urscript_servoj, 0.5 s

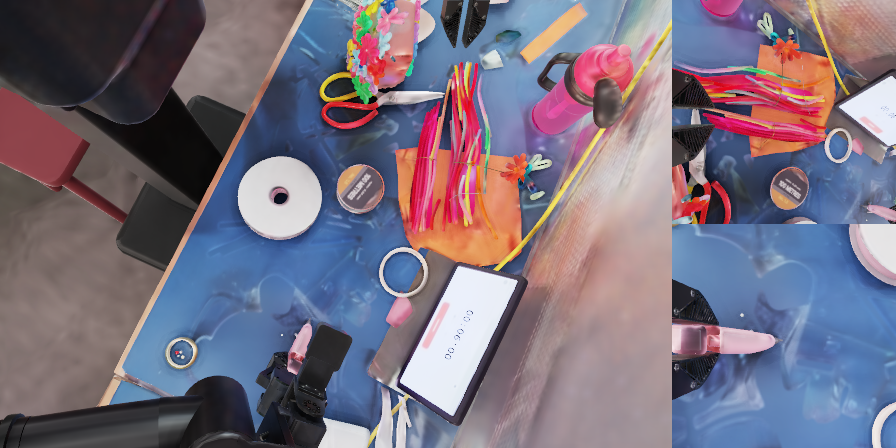R joints -1 -48 29 -104 29 27 78, 265 -285 56, -19 18 -97, 98 -1 -19, 25. L joints 33 42 18 -126 -5 29 -66, 294 291 185, 24 -51 -82, -90 -43 0, 14. Camera 296 -177 875, -8 16 -98, 91 42 0
servoj([-0.0111, -0.8424, 0.5081, -1.8071, 0.5076, 0.4710, 1.3552]) # right
rq_move(194) # right
servoj([0.5719, 0.7244, 0.3101, -2.1982, -0.0918, 0.5148, -1.1501]) # left
rq_move(220) # left

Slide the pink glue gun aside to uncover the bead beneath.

servoj([-0.0148, -0.8401, 0.5095, -1.8007, 0.5076, 0.4678, 1.3543]) # right
rq_move(133) # right
rq_move(218) # left
